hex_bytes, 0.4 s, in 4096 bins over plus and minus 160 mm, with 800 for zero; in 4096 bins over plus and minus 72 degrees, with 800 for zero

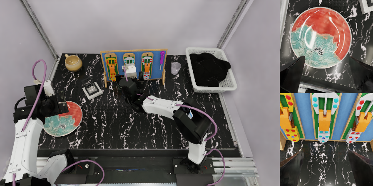R -35 715 546, -7 22 97, 99 -8 9, 84. L -391 719 356, -18 78 60, 96 1 28, 84. Camera 889, 2 84 54, 100 -2 0

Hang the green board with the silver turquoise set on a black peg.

8077E97B080C7FA7FE00F800800800800800800000
